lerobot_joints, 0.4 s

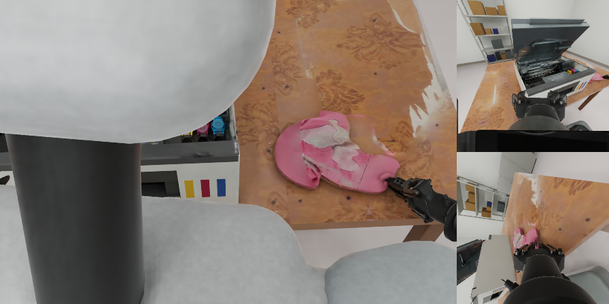R joints 3 20 -103 72 151 -9 -42, 459 -382 16, 65 54 -54, -30 -47 -83, 14. L joints 116 -69 -72 -136 -25 32 32, 299 325 233, 79 -24 -56, -28 -96 2, 89. Camera -119 -109 1028, 52 5 -85, 9 -100 0
{"right_j1.pos": 3.4, "right_j2.pos": 20.1, "right_j3.pos": -103.4, "right_j4.pos": 72.1, "right_j5.pos": 150.7, "right_j6.pos": -9.3, "right_j7.pos": -41.7, "right_grip.pos": 15, "left_j1.pos": 116.3, "left_j2.pos": -69.5, "left_j3.pos": -72.1, "left_j4.pos": -136.3, "left_j5.pos": -24.6, "left_j6.pos": 32.3, "left_j7.pos": 32.3, "left_grip.pos": 100}

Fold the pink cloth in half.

{"right_j1.pos": 21.1, "right_j2.pos": 9.1, "right_j3.pos": -102.3, "right_j4.pos": 93.2, "right_j5.pos": 140.7, "right_j6.pos": -5.6, "right_j7.pos": -7.5, "right_grip.pos": 0, "left_j1.pos": 116.3, "left_j2.pos": -69.5, "left_j3.pos": -72.1, "left_j4.pos": -136.3, "left_j5.pos": -24.6, "left_j6.pos": 32.3, "left_j7.pos": 32.3, "left_grip.pos": 100}
